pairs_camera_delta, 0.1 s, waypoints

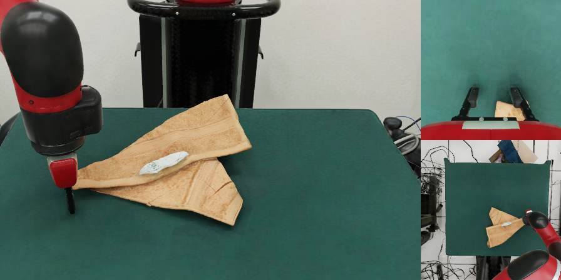R -224 90 742, -4 83 56, -35 -54 77, 42. Camera 516, 3 -83 -56

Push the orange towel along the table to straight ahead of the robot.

position x=+13 y=-2 z=+2 rotation rx=-0.1 ry=+0.3 rz=-0.1
